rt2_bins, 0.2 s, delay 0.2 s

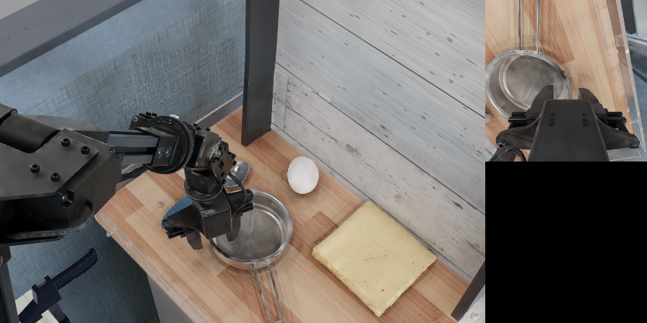R 265 109 33, 4 2 -100, -94 34 -3, 29. Camera 42 -194 645, 41 46 -79, 75 -66 0

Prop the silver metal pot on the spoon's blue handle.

0 129 128 128 129 126 127 255
